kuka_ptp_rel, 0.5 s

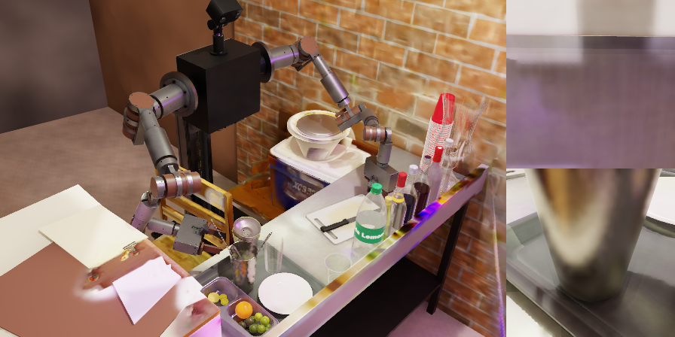R joints -22 61 -89 -101 124 -102 -18, 504 -397 92, 76 60 -24, 62 -79 1, 72. L joints -133 -78 131 -74 -37 100 57, 691 293 38, 0 -1 -100, -97 25 0, 72. Torso joints 581. Base. Camera 1511 -1210 1283, -59 58 -56, 70 72 0

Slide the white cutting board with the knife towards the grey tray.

L: PTP_REL {A1 0.30, A2 0.00, A3 0.09, A4 0.49, A5 0.21, A6 -0.66, A7 0.23}
